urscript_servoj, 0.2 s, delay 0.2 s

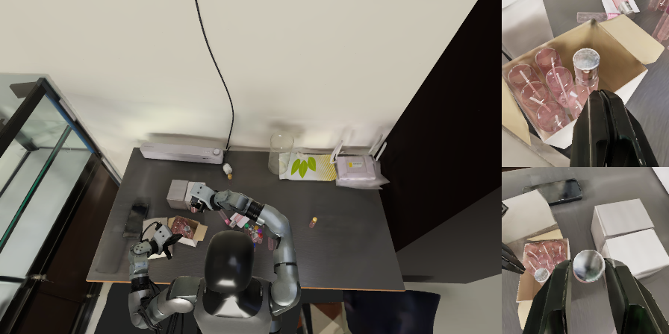R joints -112 -16 63 28 78 45 15, 314 179 221, 21 77 -60, 97 -25 1, 22. L joints 9 47 32 -9 -21 18 -70, 225 247 90, 58 -62 -52, -74 -67 -2, 0. Camera -114 -42 1103, 56 3 -83, 7 -100 1
servoj([-1.9482, -0.2749, 1.1006, 0.4958, 1.3587, 0.7900, 0.2674]) # right
rq_move(186) # right
servoj([0.1547, 0.8148, 0.5594, -0.1601, -0.3620, 0.3099, -1.2291]) # left
rq_move(255) # left

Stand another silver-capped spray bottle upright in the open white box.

servoj([-1.9871, -0.0536, 0.9722, 0.5973, 1.4992, 1.0455, -0.0853]) # right
rq_move(220) # right
servoj([0.1634, 0.8175, 0.5550, -0.1574, -0.3597, 0.3285, -1.2271]) # left
